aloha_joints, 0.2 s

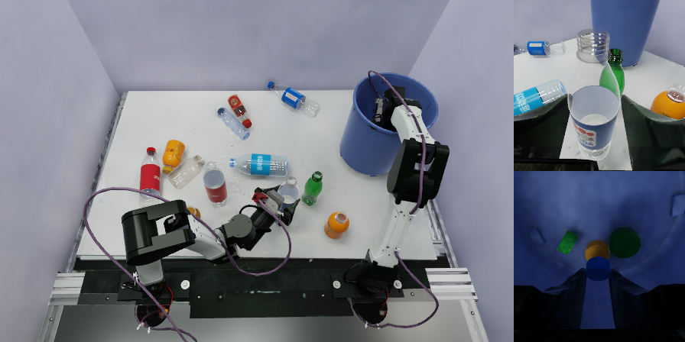R joints -11 123 103 -58 -2 -1, 422 -386 60, 21 -1 -98, -18 -98 -3, 28. L joints -73 102 31 80 -31 5, 221 -77 161, 75 -65 14, -65 -76 -1, 61. Camera -174 15 951, 51 0 -86, -1 -100 0
[-1.275, 1.773, 0.541, 1.403, -0.533, 0.091, 0.67, -0.193, 2.146, 1.790, -1.009, -0.026, -0.009, 0.31]

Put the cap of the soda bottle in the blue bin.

[-1.278, 1.779, 0.524, 1.418, -0.540, 0.087, 0.23, -0.193, 2.161, 1.788, -1.025, 0.004, 0.003, 0.00]
